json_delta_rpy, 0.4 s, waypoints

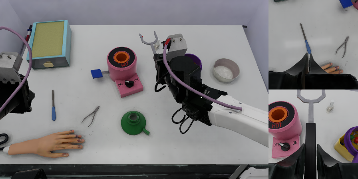R 377 -79 191, 93 24 -28, 24 -97 -2, 18. L 247 318 221, 82 -6 -56, -8 -100 0, 0. Camera -35 16 727, 51 -1 -86, -1 -100 1

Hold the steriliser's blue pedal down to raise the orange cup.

{"right": {"position": {"x": 19.4, "y": -13.4, "z": -110.4}, "rotation": {"roll": -1.5, "pitch": 1.2, "yaw": -13.2}, "grip": 0.00}, "left": {"position": {"x": 0.0, "y": -0.2, "z": 0.2}}}
